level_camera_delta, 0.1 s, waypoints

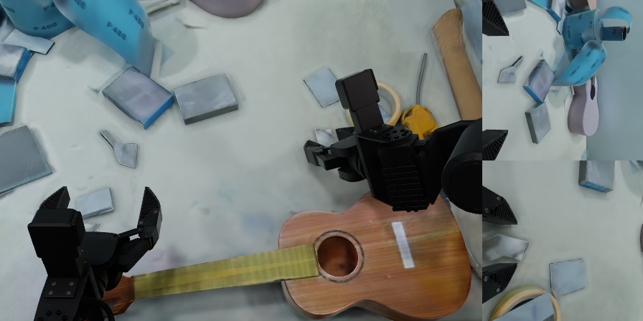R 150 763 387, -24 79 56, 92 0 40, 51. L -182 649 261, 1 40 92, 100 0 -1, 108. Camera 781, 0 91 42, 100 0 0

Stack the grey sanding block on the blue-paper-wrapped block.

R499492500500499501503 L530507541486492500500
